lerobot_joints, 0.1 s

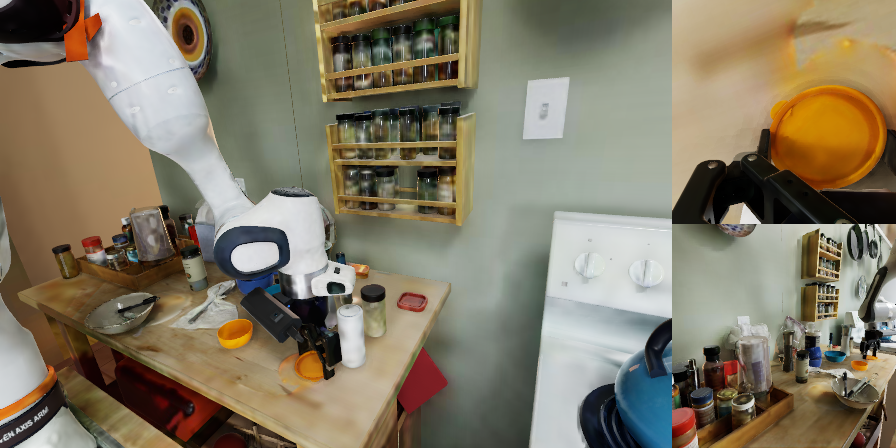R joints -23 14 -9 -148 9 162 -22, 365 -249 3, 0 0 -100, 35 94 0, 80. Camera -53 -612 467, 78 54 -32, 54 -84 -9
{"j1.pos": -23.5, "j2.pos": 14.0, "j3.pos": -9.3, "j4.pos": -147.9, "j5.pos": 8.8, "j6.pos": 162.3, "j7.pos": -21.6, "grip.pos": 92}

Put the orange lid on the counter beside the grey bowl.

{"j1.pos": -22.4, "j2.pos": 8.8, "j3.pos": -11.1, "j4.pos": -148.7, "j5.pos": 5.5, "j6.pos": 157.9, "j7.pos": -19.2, "grip.pos": 46}
